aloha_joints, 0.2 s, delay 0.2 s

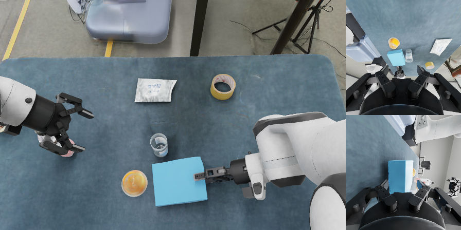R joints -5 20 -2 -149 72 112 56, 331 -100 62, -10 90 -43, -4 42 91, 85. L joints 10 -13 2 -139 -36 109 -101, 417 212 275, -8 -59 -81, 100 -9 -3, 85. Camera 199 -28 871, 41 2 -91, 0 -100 -2
[0.181, -0.220, 0.038, -2.427, -0.621, 1.897, -1.762, 1.00, -0.096, 0.357, -0.030, -2.603, 1.265, 1.951, 0.971, 1.00]

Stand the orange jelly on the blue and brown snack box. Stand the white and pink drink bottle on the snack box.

[0.218, -0.209, 0.058, -2.408, -0.557, 1.917, -1.780, 1.00, -0.047, 0.179, -0.034, -2.669, 1.179, 2.064, 1.073, 1.00]
